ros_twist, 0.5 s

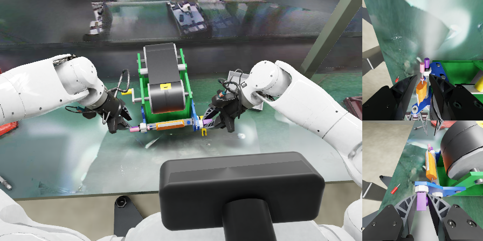R 420 -64 141, -6 64 -77, 99 10 1, 20. L 429 197 155, 3 -35 -94, 99 10 -1, 37. Camera 11 48 872, 50 -3 -87, -5 -100 0

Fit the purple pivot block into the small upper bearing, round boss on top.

right_twist: {linear: {x: 0.000, y: 0.005, z: 0.000}, angular: {x: 0.00, y: -0.12, z: 0.00}}
right_gripper: {position: 0.000}
left_twist: {linear: {x: 0.000, y: 0.000, z: 0.000}, angular: {x: 0.00, y: 0.00, z: 0.00}}
left_gripper: {position: 0.038}
